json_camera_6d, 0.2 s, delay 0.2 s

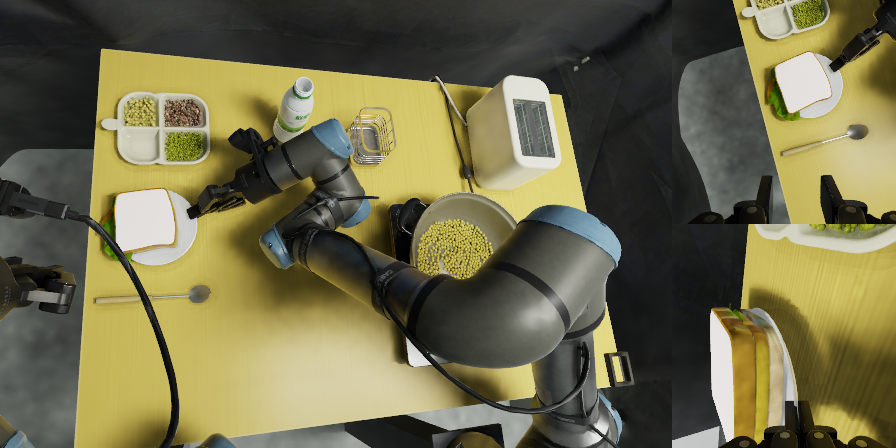R -269 -22 834, -89 41 21, 24 3 97, 4. L -316 50 454, -21 0 98, 95 24 21, 35. Camera 874, 27 -25 -93
{"right": {"position": [-0.269, -0.022, 0.834], "rotation": [-0.387, -0.913, 0.129, 0.243, 0.033, 0.969], "gripper": 0.004}, "left": {"position": [-0.316, 0.050, 0.454], "rotation": [0.240, -0.970, 0.047, 0.947, 0.244, 0.207], "gripper": 0.035}}

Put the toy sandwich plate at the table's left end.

{"right": {"position": [-0.272, -0.021, 0.839], "rotation": [-0.386, -0.914, 0.126, 0.262, 0.023, 0.965], "gripper": 0.000}, "left": {"position": [-0.316, 0.050, 0.454], "rotation": [0.239, -0.970, 0.046, 0.948, 0.243, 0.206], "gripper": 0.035}}
